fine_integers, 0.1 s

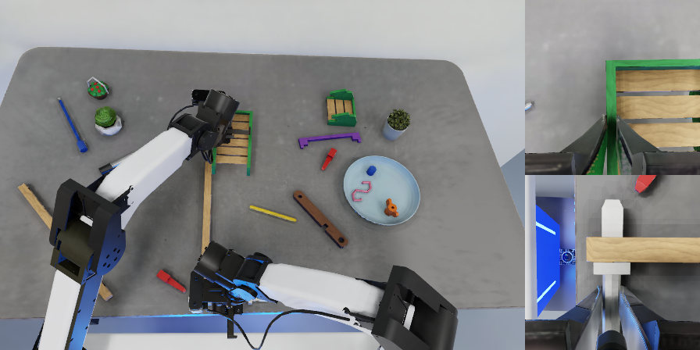R 151 22 15, -1 25 -97, 100 3 0, 13. L 535 52 99, 64 -3 -77, -3 -100 2, 8. Camera 3 -1 842, 48 -7 -88, -1 -100 8
15086,2160,1526,-20547,-21138,-2553,1276,53486,5174,9892,29279,-360,10654,782

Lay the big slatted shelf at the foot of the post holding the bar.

15069,2161,1522,-20547,-21138,-2547,0,54186,5405,8368,29474,359,10910,0
